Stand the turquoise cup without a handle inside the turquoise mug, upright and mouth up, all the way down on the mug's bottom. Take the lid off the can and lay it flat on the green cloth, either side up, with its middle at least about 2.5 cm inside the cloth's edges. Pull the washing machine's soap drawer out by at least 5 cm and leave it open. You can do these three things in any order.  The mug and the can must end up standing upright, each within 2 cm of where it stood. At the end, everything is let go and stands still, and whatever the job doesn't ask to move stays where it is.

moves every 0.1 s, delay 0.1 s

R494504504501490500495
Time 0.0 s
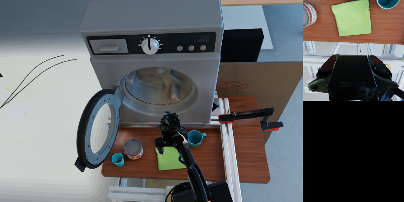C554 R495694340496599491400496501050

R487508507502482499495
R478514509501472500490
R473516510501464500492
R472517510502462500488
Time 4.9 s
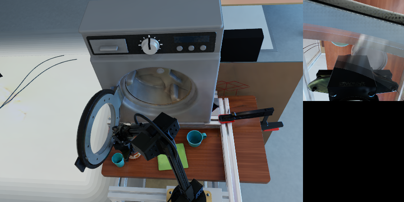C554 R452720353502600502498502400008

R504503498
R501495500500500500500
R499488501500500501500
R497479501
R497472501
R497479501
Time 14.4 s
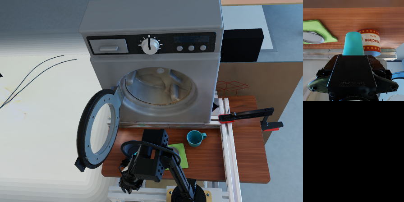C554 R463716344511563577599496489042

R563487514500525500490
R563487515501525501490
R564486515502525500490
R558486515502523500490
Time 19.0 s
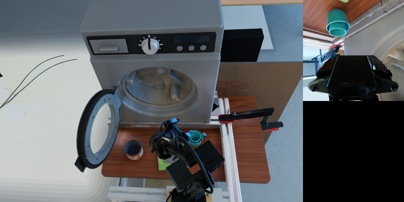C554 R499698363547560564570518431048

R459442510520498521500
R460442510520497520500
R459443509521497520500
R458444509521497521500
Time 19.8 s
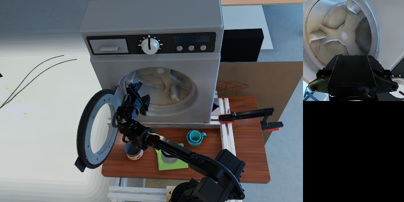C554 R469652373520531593541584463037

R460447507521498521495
R461447508521498521500
R470459516516498516500
R480470524511498511500
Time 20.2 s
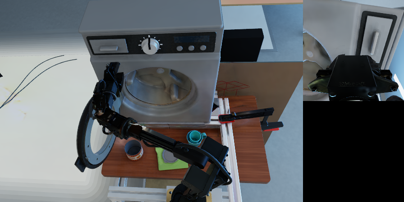C554 R456630377513507599514599491030

R492483527505499506500
R499491526
R503496521
R503498516
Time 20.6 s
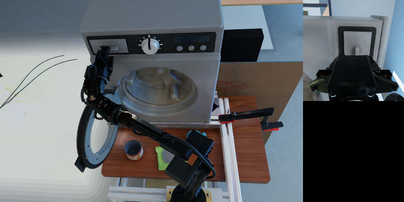C554 R451624386511501599507600498030

R502498508
R501498503
R501497502500500501470
R501498501500500501470
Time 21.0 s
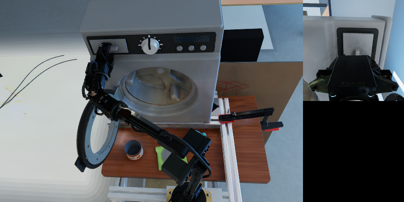C554 R452623388511501599507600499023

R501500501500500500483
R501501501500500499493
R501500501500500499493
R501501501500500500493
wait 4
R501497490
R503495479501501501493
R501496471
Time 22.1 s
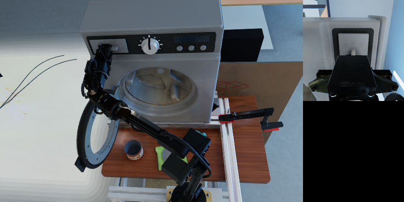C554 R452622388511500599505600500007

R499498465
R499498466
R499499467
R500499478
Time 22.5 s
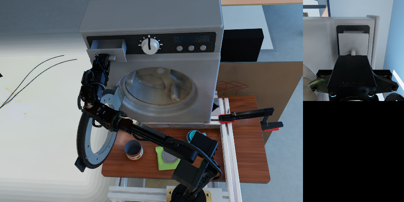C554 R451622377511500599505600500007

R501498489
R500499494
R502498494
R502498494
R501499494
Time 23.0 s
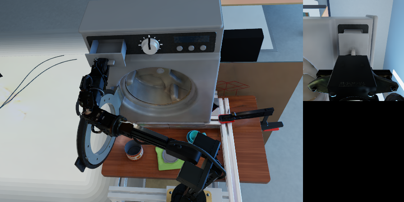C554 R450622374511500599505600500007

R501499496
R501499498
hold
hold
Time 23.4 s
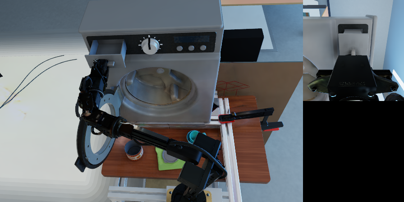C554 R450622373511500599505600500007

hold
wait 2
R500500499500500500515
R500500499500500500515
R499500489500500500536
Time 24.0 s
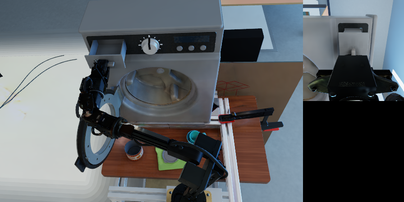C554 R451622373511500599505600500014

R496501480499499500527
R495501475499498500518
R493501475500498500506
R494502485
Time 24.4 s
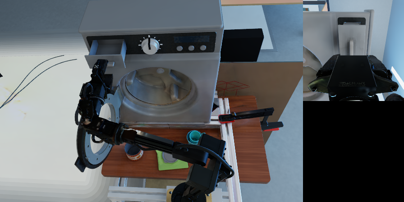C554 R452622366514499599506600500048

R495501494
R497500499
R497501499
R498500499
hold
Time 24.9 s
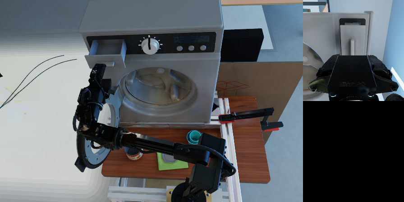C554 R451622364513500599506600500049

hold
hold
hold
hold
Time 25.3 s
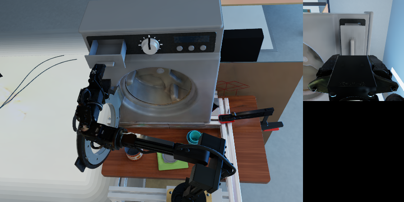C554 R451622364513500599506600500049

hold
hold
hold
hold
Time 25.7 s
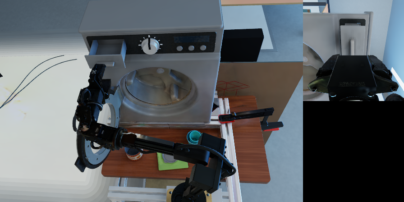C554 R451622364513500599506600500049

hold
hold
hold
hold
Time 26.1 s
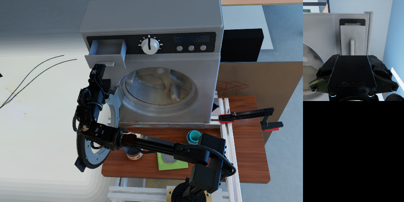C554 R451622364513500599506600500049

done
